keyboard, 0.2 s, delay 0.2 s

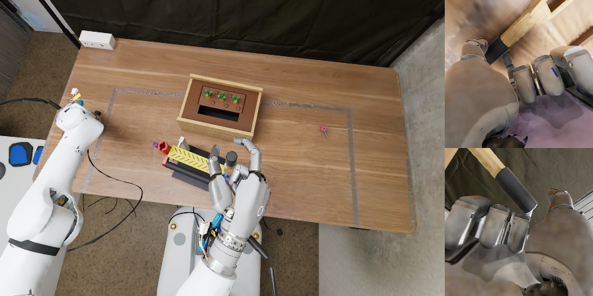R 8 430 122, -37 25 90, -93 0 -38, 32, tips -64 -139 231, -60 -180 231, -30 -142 132, -10 -145 128, 10 -152 121. L -523 868 356, 20 98 -6, -96 21 18, 30, tips -56 153 215, -56 194 217, -24 158 120, -4 160 116, 15 166 107. Camera 882, 0 96 27, 100 0 0

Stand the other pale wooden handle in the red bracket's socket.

R> z3 L> x30
